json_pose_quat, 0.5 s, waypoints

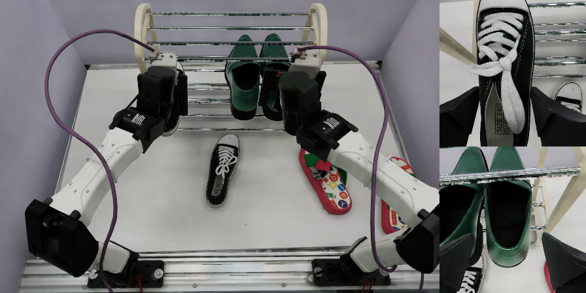R 398 -121 313, 96 -5 -28, -6 -100 -5, 87. L 404 185 265, 88 1 -48, -2 -100 -4, 61. Camera -144 44 952, 50 0 -87, -1 -100 -1
{"right": {"position": [0.398, -0.121, 0.313], "rotation": [0.000, -0.798, 0.040, -0.601], "gripper": 0.087}, "left": {"position": [0.404, 0.185, 0.265], "rotation": [0.015, -0.861, 0.018, -0.509], "gripper": 0.061}}

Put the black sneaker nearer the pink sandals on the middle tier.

{"right": {"position": [0.299, -0.067, 0.247], "rotation": [-0.017, -0.830, 0.066, -0.554], "gripper": 0.088}, "left": {"position": [0.458, 0.177, 0.259], "rotation": [-0.004, -0.842, 0.028, -0.539], "gripper": 0.020}}
